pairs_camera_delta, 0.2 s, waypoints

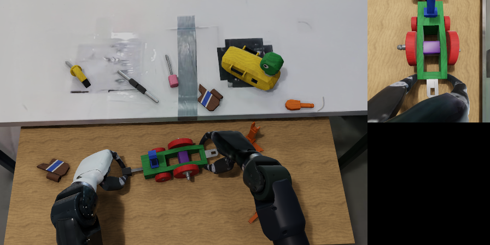R 52 87 993, -52 44 74, -19 -90 40, 52, tips 0 97 172, 1 165 187, -13 98 116, -31 103 119, -51 105 116. L -145 123 983, 67 15 73, -26 -87 42, 17, tips 37 95 173, 37 132 183, 37 94 119, 53 96 115, 70 102 111. Camera 905, 0 -42 -91

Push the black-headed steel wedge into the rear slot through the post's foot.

R: position x=+1 y=+2 z=+2 rotation rx=-0.4 ry=+0.3 rz=-0.1 grip=-51 thumb thumb_x=+0 thumb_y=+0 thumb_z=+0 index index_x=+0 index_y=-1 index_z=+0 | L: position x=+4 y=-3 z=+0 rotation rx=-0.1 ry=+0.0 rz=-0.8 grip=-17 thumb thumb_x=+0 thumb_y=+0 thumb_z=+0 index index_x=+0 index_y=+0 index_z=+0 little little_x=+0 little_y=+0 little_z=+0
